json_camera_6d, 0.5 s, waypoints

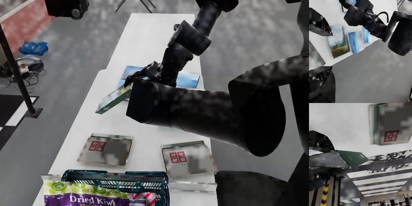R -103 -62 1031, -82 41 39, -55 -76 -35, 30. L 84 -6 781, 36 2 93, 90 27 -35, 68. Camera 764, 0 -78 -63
{"right": {"position": [-0.103, -0.062, 1.031], "rotation": [-0.153, 0.503, -0.851, -0.546, -0.760, -0.351], "gripper": 0.030}, "left": {"position": [0.084, -0.006, 0.781], "rotation": [0.262, -0.962, -0.081, 0.897, 0.274, -0.346], "gripper": 0.068}}

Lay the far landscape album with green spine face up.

{"right": {"position": [-0.119, -0.015, 1.075], "rotation": [-0.174, 0.564, -0.807, -0.520, -0.749, -0.411], "gripper": 0.043}, "left": {"position": [0.084, -0.006, 0.781], "rotation": [0.262, -0.962, -0.082, 0.897, 0.274, -0.346], "gripper": 0.069}}
